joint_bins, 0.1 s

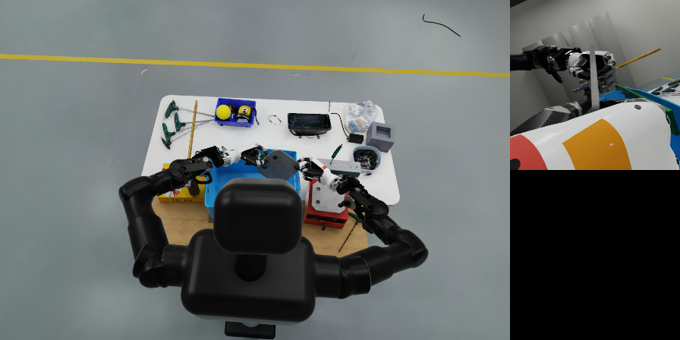R joints 35 -47 33 86 -19 6 2, 443 -140 272, 14 96 24, 92 -4 -39, 6, tips -40 134 182, -45 166 202, -47 126 145, -65 132 133, -87 137 128. L joints -67 24 -10 -75 26 -2 6, 450 -38 291, -19 -98 -6, 96 -18 -21, 8, tips 36 114 196, 39 159 207, 41 119 149, 61 124 139, 84 127 136. Camera -169 -10 1284, 50 2 -87, 6 -100 2

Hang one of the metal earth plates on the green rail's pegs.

128 128 128 128 128 128 128 0 128 128 128 128 128 128 128 128 128 128 128 128 128 128 128 128 128 128 129 128 128 128 0 128 128 128 128 128 128 128 128 128 128 128 128 128 128 128
